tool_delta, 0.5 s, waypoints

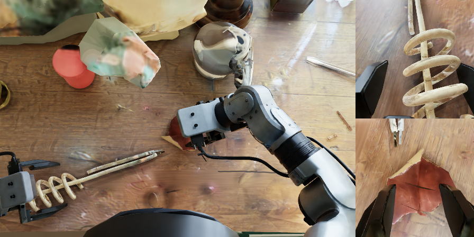R 57 675 117, -59 79 -17, -27 1 96, 45. L -190 665 9, 79 59 18, 23 -1 -97, 73. Camera 689, 6 98 21, 100 -6 0

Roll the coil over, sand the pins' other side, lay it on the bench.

R496498501502499502499 L498507496504500497501
